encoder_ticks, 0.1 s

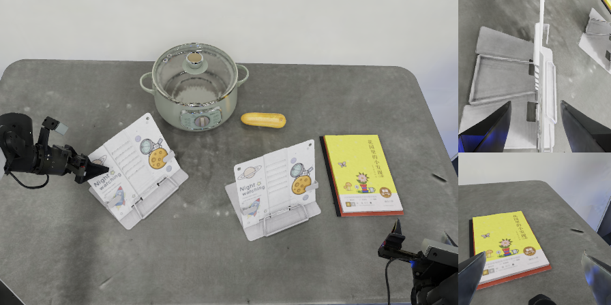R joints -47 25 19 -13 -29 -10, 227 -419 188, 91 -27 -32, -28 -96 1, 88. L joints 14 104 78 -54 48 39, 386 267 132, 28 -70 -66, -56 -68 48, 45. Camera -8 5 847, 53 -5 -85, 0 -100 5
1515,2337,2269,1904,1713,1934,88,2211,3229,2933,1438,2593,2492,45

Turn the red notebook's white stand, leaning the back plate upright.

1514,2338,2268,1898,1706,1944,87,2209,3229,2938,1430,2628,2499,0
